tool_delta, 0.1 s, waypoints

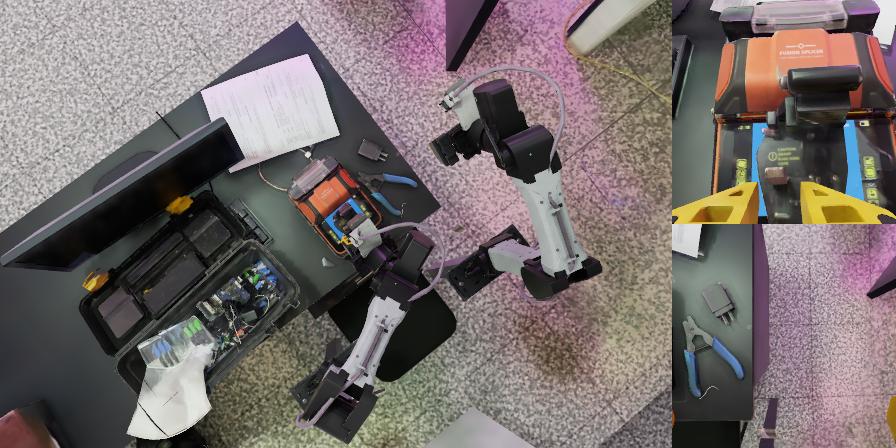R 242 1121 315, -28 88 38, 80 -1 61, 94. L 38 1283 123, -54 58 61, 76 4 64, 17. Camera 1429, 0 99 11, 100 0 0

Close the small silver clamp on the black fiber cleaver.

R500500500 L510499507495492500483
